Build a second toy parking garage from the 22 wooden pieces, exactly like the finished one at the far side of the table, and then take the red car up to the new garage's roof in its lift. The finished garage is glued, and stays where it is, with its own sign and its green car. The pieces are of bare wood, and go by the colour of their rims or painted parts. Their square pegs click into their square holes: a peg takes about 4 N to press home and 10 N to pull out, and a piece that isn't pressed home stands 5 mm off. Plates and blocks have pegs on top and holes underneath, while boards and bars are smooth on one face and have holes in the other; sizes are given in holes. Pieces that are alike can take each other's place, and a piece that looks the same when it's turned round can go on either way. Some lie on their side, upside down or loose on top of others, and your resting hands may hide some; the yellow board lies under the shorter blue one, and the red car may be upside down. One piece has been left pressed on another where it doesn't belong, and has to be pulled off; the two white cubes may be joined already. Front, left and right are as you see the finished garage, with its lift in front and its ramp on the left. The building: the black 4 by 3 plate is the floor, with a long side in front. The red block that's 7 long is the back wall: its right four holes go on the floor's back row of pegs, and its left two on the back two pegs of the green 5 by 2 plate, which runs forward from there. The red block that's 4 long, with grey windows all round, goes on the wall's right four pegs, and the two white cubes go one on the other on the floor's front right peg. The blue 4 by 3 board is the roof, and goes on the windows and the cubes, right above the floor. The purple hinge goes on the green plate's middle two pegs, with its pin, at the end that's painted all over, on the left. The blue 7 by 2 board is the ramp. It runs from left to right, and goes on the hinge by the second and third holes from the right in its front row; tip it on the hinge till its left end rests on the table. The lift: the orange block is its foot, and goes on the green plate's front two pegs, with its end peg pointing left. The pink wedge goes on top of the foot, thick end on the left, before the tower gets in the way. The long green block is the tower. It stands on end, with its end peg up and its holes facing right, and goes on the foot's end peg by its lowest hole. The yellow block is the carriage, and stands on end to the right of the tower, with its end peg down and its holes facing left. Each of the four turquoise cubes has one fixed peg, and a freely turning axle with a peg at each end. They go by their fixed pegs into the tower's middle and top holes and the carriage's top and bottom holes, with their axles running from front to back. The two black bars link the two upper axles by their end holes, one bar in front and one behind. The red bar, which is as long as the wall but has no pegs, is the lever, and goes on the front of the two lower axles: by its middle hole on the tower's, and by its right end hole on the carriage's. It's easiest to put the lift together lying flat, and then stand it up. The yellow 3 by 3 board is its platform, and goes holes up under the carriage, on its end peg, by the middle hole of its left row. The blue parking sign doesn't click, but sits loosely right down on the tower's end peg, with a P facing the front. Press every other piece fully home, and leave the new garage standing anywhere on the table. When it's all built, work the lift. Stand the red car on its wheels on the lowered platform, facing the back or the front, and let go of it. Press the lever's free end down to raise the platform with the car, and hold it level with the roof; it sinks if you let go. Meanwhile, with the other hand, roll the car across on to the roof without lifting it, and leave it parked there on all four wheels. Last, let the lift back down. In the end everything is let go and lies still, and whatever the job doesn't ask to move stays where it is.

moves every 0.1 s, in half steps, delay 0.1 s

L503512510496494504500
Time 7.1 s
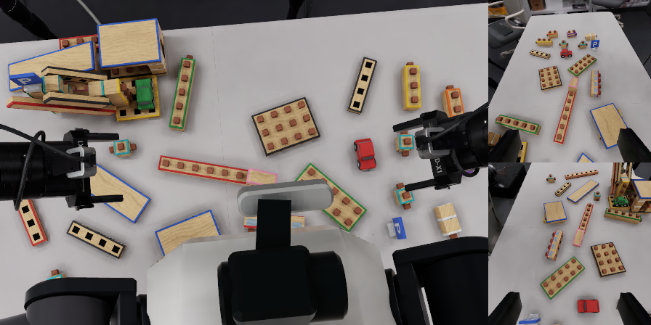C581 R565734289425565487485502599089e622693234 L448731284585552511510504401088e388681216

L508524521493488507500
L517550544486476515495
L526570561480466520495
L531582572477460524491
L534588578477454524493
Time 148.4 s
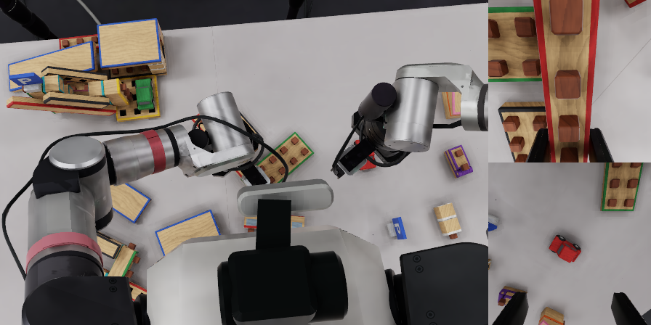C581 R562766304500600500435500576076e609663287 L493796300501600500424501435031e440705274

L498504502
hold
hold
L500500500
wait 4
L500504500
L500504500
L500506500
L500506500
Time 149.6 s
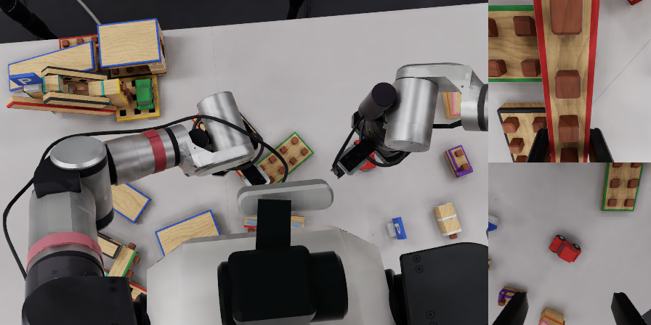C581 R562766304500600500435500576076e609663287 L492797300500600500424500435031e441705274

L500508500
L500508500
L500508500
L498508500
L498508500
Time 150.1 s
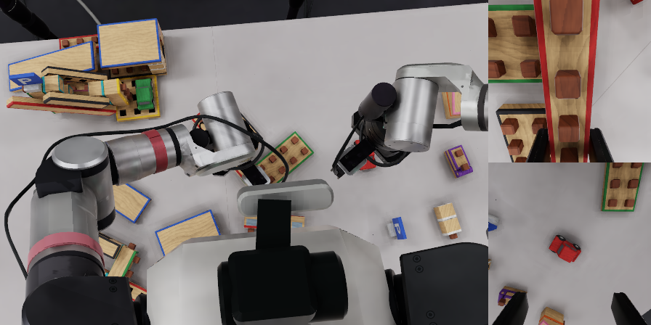C581 R562766304500600500435500576076e609663287 L493797301500600500424500435031e441705274

L498508498
L498508498
L498508498
L500500500
hold
L498490498
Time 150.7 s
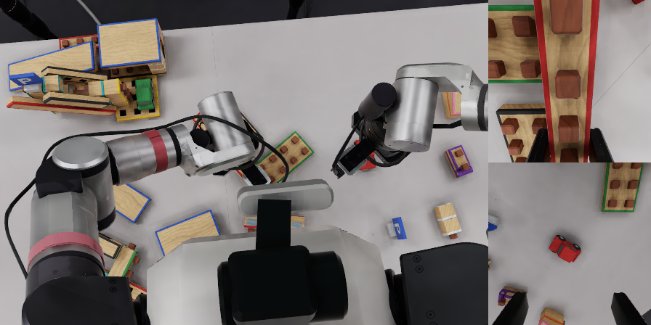C581 R562766304500600500435500576076e609663287 L493797301500600500424500435031e441705274

L496490498
L496494498
hold
hold
hold
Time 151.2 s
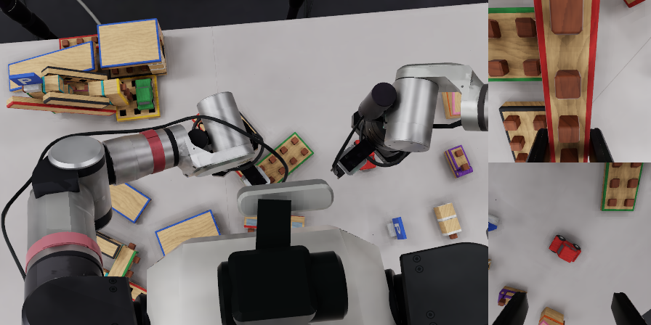C581 R562766304500600500435500576076e609663287 L493796300501600500424501435031e440705274

L498494502
L498490502
L500482502
L500476502
L500480504
L498484504
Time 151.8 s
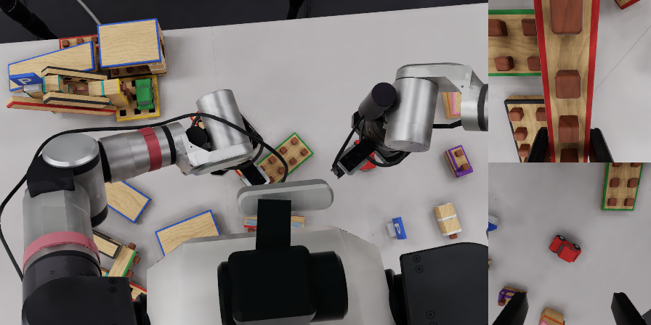C581 R562766304500600500435500576076e609663287 L492792300500600500424500435031e439703275

L500492502
Le501490508
Le503492508
hold
hold
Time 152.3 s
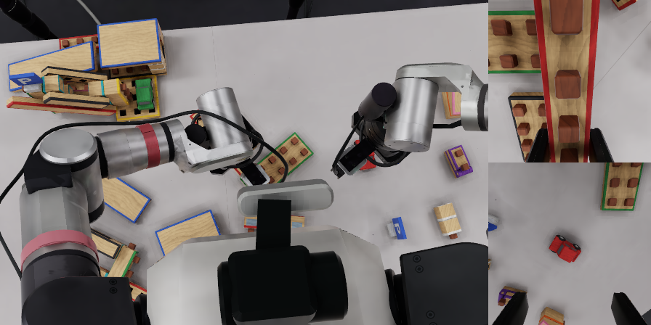C581 R562766304500600500435500576076e609663287 L492791301501600500424501435031e438702276

hold
L500508498
L500516496498500500490
L501518494
L502516496
L502510498
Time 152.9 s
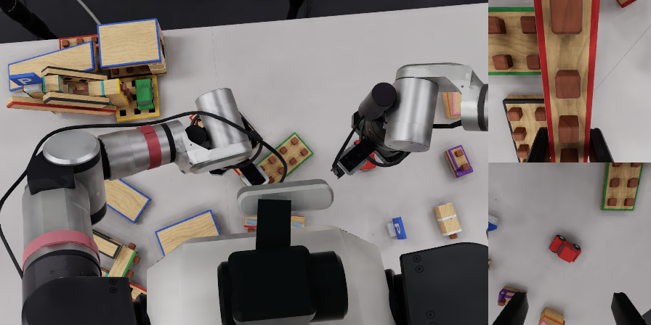C581 R562766304500600500435500576076e609663287 L492794300501600500424500435031e439703276

L502506498
L502504498
L502504496
L502502498
hold
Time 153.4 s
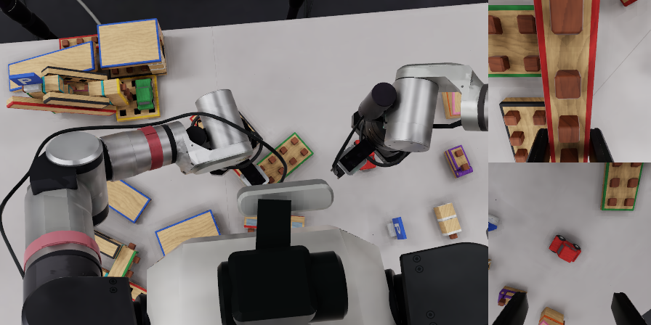C581 R562766304500600500435500576076e609663287 L492795300501600499424500435031e440703275

hold
hold
hold
hold
hold
L500502498
L502502498
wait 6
L498502498
hold
L500502500
L500502500
L500504500
L500504500
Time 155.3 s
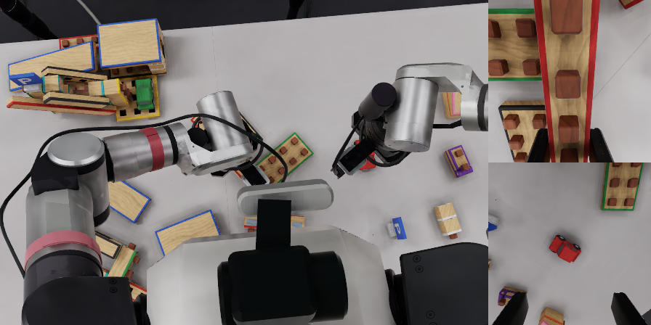C581 R562766304500600500435500576076e609663287 L492796300501600499424500435031e440703275

L498506498
L498508498
L498508498
L500506498
L500504498
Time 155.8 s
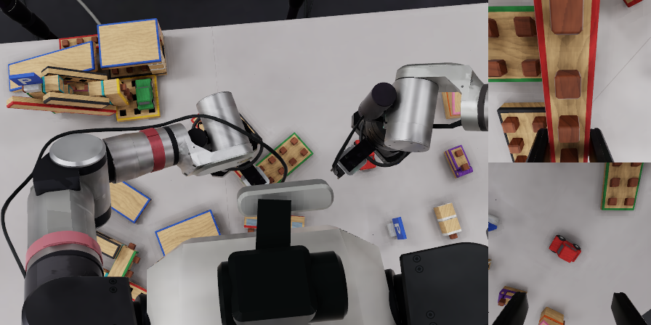C581 R562766304500600500435500576076e609663287 L492797300501600499424500435031e440704275

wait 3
L500504498
L500504498
L500506498
L500506498
L500508498
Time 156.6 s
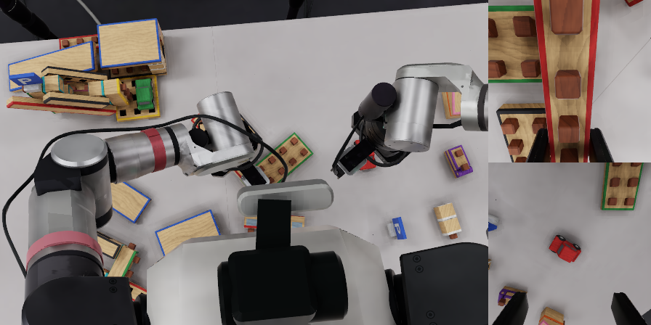C581 R562766304500600500435500576076e609663287 L492797300500600499424500435031e441704275

L500508498
L500508498
L500508498
L498508498
L498508498
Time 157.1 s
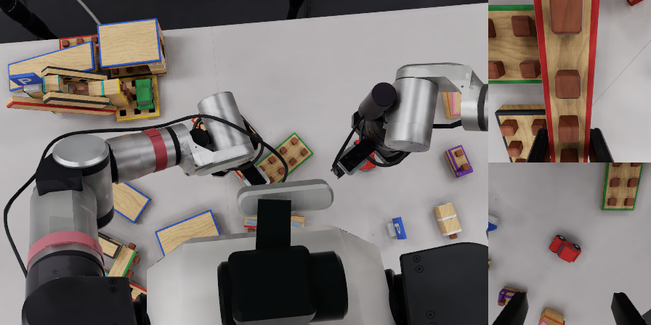C581 R562766304500600500435500576076e609663287 L492798300500600499424500435031e441704275

L498508498
L498508498
L498508498
L498510498
L498510498
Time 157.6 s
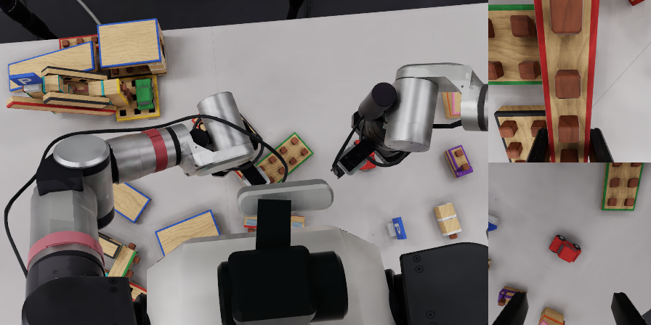C581 R562766304500600500435500576076e609663287 L492798300500600499424500435031e442704274

L498508498
L500500500
L500500500
hold
hold
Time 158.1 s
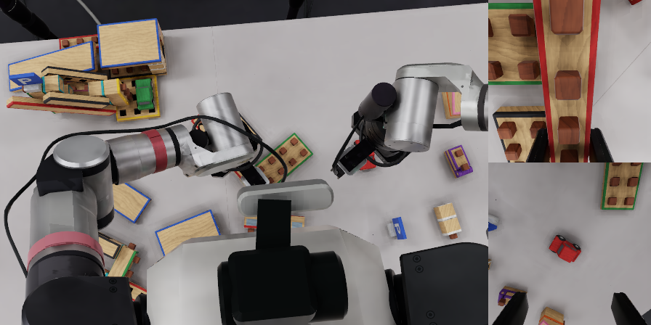C581 R562766304500600500435500576076e609663287 L492799300500600499424500435031e441705274

hold
L502500500500500500514
L502500500500500500514
L500500500500500500512
hold
hold
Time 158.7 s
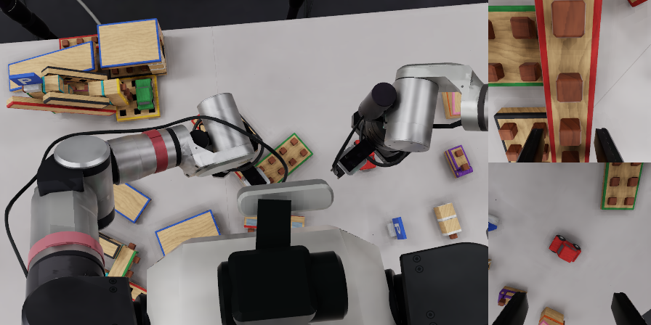C581 R562766304500600500435500576076e609663287 L492799300501600499424500435044e441705274

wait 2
L500490500
L500482500
L498464502
L494450501
L472440499
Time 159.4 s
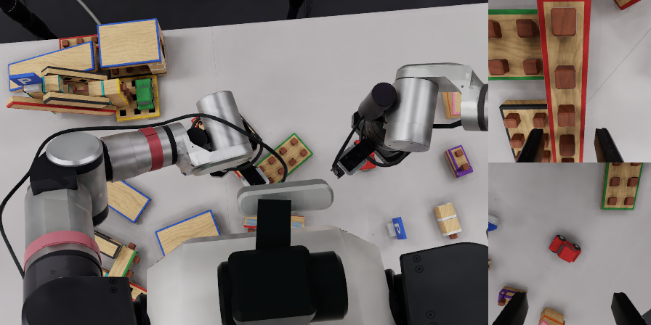C581 R562766304500600500435500576076e609663287 L492793300500600499424500435044e438702275

L450438495
L417440489
L399440485
L385444482e396430477
L387444482e401424469
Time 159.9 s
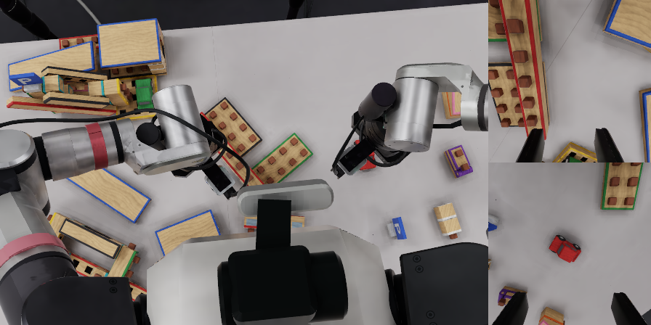C581 R562766304500600500435500576076e609663288 L473778297501600499424500435044e418692273

R491508487500506500500 L393448485
R480516476500514500500 L403452486
R458536445498526500496 L433466489
R440550425500538500500 L456478493
R425558408498542500493 L482490496
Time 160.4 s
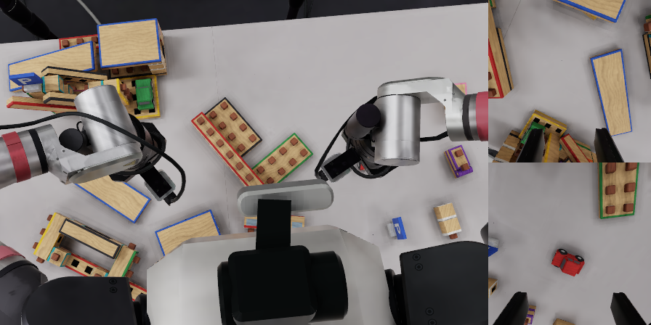C581 R557770299500600500445500583075e606667289 L450767294500600499424500435044e399677265

R422562405498546500495 L494498499
R418564403500548502493
R422564401500548502495
R431560412498542502500
R440556425498536500500
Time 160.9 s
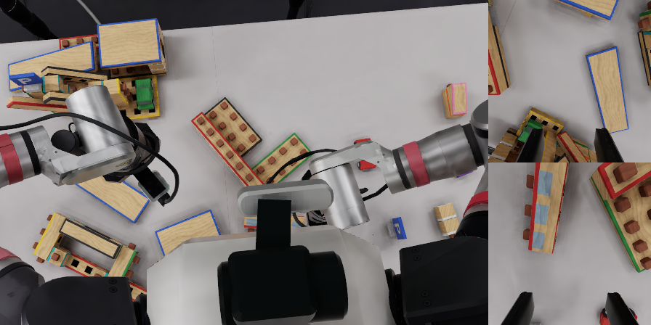C581 R535787273500600500490500599065e592695287 L447766293500600499424500435044e398675263

R461540452500524500500
R479526470500512500500e485536470
R495514491500506498500
R498504496
hold
